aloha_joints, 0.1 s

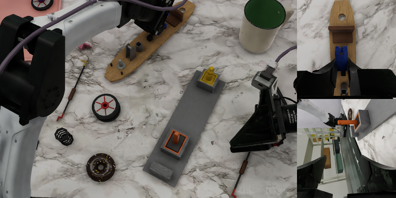R joints 1 100 42 -53 -77 -28, 173 -143 109, -7 98 -21, 14 -20 -97, 87. L joints -28 137 109 -20 10 10, 525 25 41, 51 -44 -73, -64 -77 1, 20. Camera 1 -1 697, 41 6 -91, 4 -100 -5
[-0.481, 2.398, 1.900, -0.343, 0.176, 0.179, 0.23, 0.025, 1.737, 0.732, -0.917, -1.343, -0.491, 1.00]

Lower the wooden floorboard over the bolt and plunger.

[-0.511, 2.265, 1.894, -0.427, 0.141, 0.147, 0.05, 0.025, 1.737, 0.732, -0.917, -1.343, -0.491, 1.00]
